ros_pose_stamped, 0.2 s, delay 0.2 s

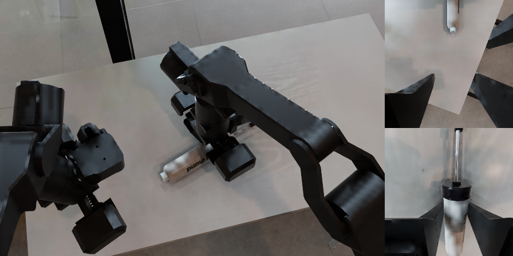R 408 -37 19, -2 -1 -100, -93 -37 2, 30. L 318 165 128, 15 -24 -96, -92 -39 -5, 66. Camera 82 57 759, 45 -8 -89, -18 -98 0
right_pose: {position: {x: 0.4076, y: -0.0365, z: 0.0189}, orientation: {x: 0.828, y: -0.561, z: -0.007, w: 0.010}}
right_gripper: {position: 0.0302}
left_pose: {position: {x: 0.3183, y: 0.1647, z: 0.1278}, orientation: {x: 0.823, y: -0.550, z: 0.130, w: 0.057}}
left_gripper: {position: 0.0658}

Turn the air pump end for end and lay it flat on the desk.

right_pose: {position: {x: 0.4093, y: -0.0382, z: 0.0334}, orientation: {x: 0.852, y: -0.523, z: -0.006, w: 0.010}}
right_gripper: {position: 0.0187}
left_pose: {position: {x: 0.3183, y: 0.1647, z: 0.1278}, orientation: {x: 0.823, y: -0.550, z: 0.129, w: 0.058}}
left_gripper: {position: 0.0660}
